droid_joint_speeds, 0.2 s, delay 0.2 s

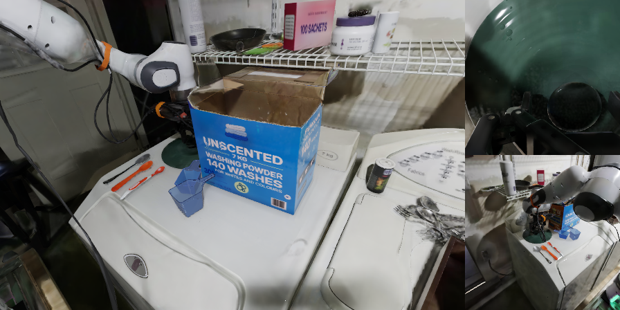R joints -130 -40 132 -99 34 123 -11, 647 105 27, -1 0 -100, -1 100 0, 78. Camera 189 -485 453, 63 55 -55, 62 -78 -8

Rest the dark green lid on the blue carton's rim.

[0.00, 0.00, 0.00, 0.01, 0.00, 0.00, 0.00, 0.07]
